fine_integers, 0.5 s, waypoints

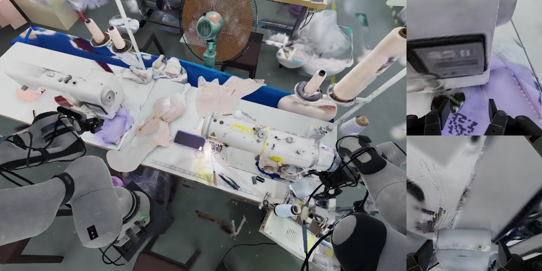R 568 -273 16, -44 27 -86, -52 -86 0, 89. L 176 749 64, 66 21 -73, 27 -96 -4, 58. Camera 134 23 920, 34 26 -91, 61 -79 0
56771,-27307,1637,-27893,7804,7760,8920,17571,74873,6354,-27775,-3577,-10990,5792

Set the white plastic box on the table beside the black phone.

56733,-27149,1426,-27866,7774,7803,4923,17577,74874,6350,-27772,-3576,-11000,5821
